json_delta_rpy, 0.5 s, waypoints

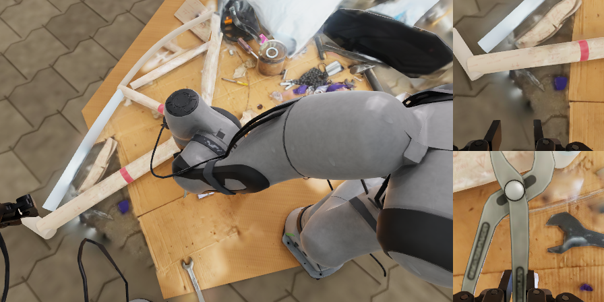R 344 -77 149, 0 0 -100, -15 -99 0, 16. L 327 327 362, 17 0 -98, 0 -100 0, 33. Camera 57 -29 951, 32 -17 -93, -46 -89 0

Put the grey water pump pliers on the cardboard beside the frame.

{"right": {"position": {"x": 94.1, "y": -146.1, "z": 9.5}, "rotation": {"roll": -0.4, "pitch": 0.5, "yaw": -36.8}, "grip": 0.00}, "left": {"position": {"x": -0.1, "y": 0.1, "z": 0.1}}}
